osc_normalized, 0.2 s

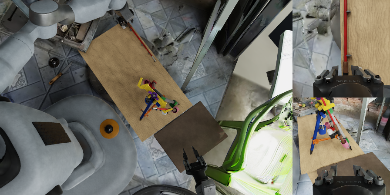R 434 -297 339, 28 73 -62, 93 -36 0, 39. L 610 442 184, 17 1 -99, -99 1 -17, 33. Camera 279 -181 1424, 13 17 -98, 81 -58 0

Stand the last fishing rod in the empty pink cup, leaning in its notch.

[0.000, 0.000, 0.000, 0.000, 0.000, 0.000, 0.22, 0.004, 0.002, -0.032, 0.000, 0.000, 0.000, 0.37]
